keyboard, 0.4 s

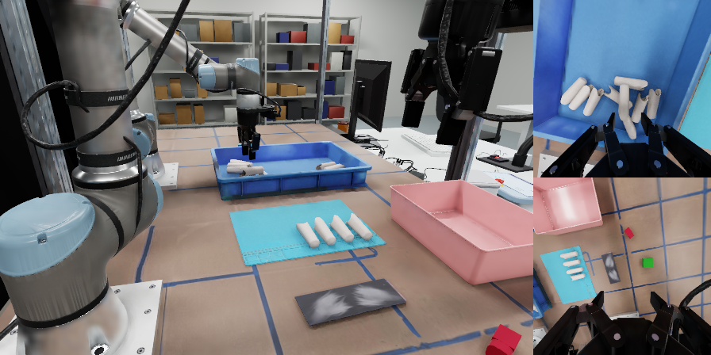R 204 98 384, -7 100 0, 1 0 -100, 87. L -62 341 1052, 0 100 0, 48 0 -88, 53. Camera 448, 0 37 93, 100 -1 0

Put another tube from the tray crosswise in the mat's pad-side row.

L> x1
